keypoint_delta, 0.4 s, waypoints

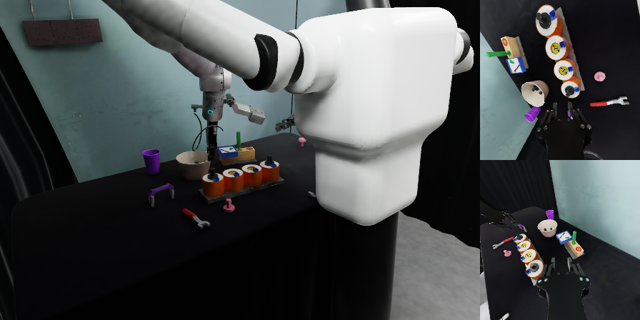R 141 353 1163, -88 47 7, 11 5 99, 34. L -96 373 951, -12 93 33, 14 35 -93, 32. Camera 525, 0 39 92, 100 1 0

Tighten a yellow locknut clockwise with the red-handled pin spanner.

R500500500499500496500500505 L482514451481499486523514478
